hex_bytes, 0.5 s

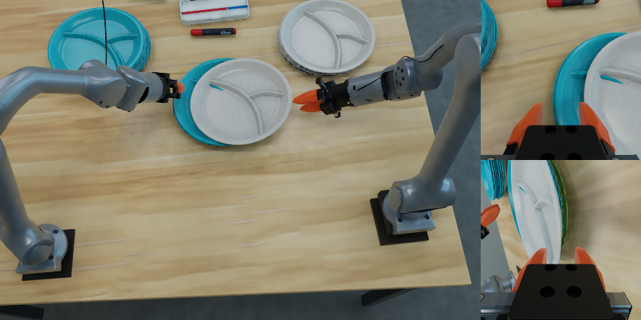R 129 909 553, -80 59 14, 58 81 -12, 30. L -189 910 607, 21 81 55, 97 -11 -20, 42. Camera 999, -2 91 41, 100 2 0

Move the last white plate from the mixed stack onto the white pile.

81C7F684280A8267FBAB78137587F080080080088F
